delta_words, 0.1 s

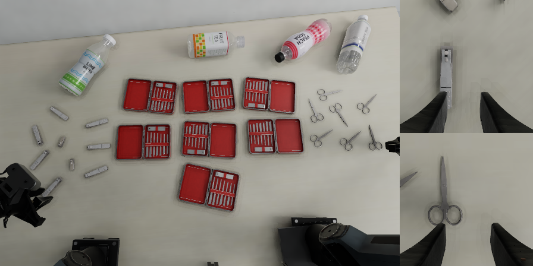R 568 650 125, -2 98 20, 99 0 10, 44. L -447 658 -19, 15 98 15, 77 -3 -63, 30. Camera 702, -1 97 24, 100 1 0

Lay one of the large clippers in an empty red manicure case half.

R right 0 close 1 L left 4 down 24 away 21 cw 2 close 1
